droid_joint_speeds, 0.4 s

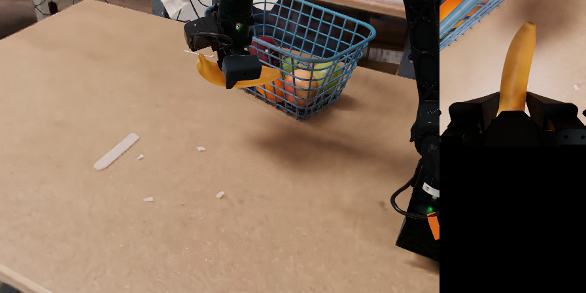R joints -5 113 88 -57 4 -49, 401 -52 148, 13 -9 -99, -68 72 -15, 38. Camera 29 636 597, 38 -69 -62, -87 -50 2

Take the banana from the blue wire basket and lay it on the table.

[0.04, 0.29, -0.41, 0.70, 0.01, 0.04, 1.00]
